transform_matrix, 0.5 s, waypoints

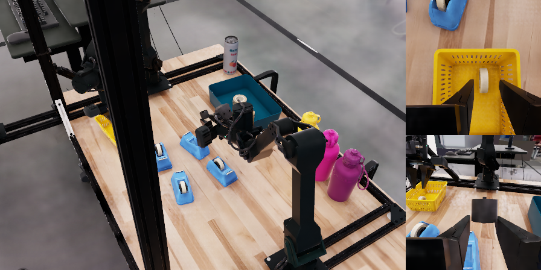R 11 36 150, -16 96 -25, 99 17 1, 25. L -219 232 85, 5 -42 -90, -99 -15 1, 28. Camera -449 -754 981, 35 62 -70, 87 -49 0
right matrix: -0.049 0.986 -0.158 0.011 0.243 0.165 0.956 0.036 0.969 0.009 -0.248 0.150; gripper: 0.025
left matrix: 0.138 -0.989 0.053 -0.219 -0.894 -0.147 -0.422 0.232 0.426 0.011 -0.905 0.085; gripper: 0.028

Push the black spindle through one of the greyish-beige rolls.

right matrix: -0.048 0.987 -0.153 0.012 0.237 0.160 0.958 0.037 0.970 0.009 -0.242 0.151; gripper: 0.014
left matrix: 0.136 -0.989 0.055 -0.210 -0.897 -0.147 -0.416 0.230 0.419 0.007 -0.908 0.087; gripper: 0.066
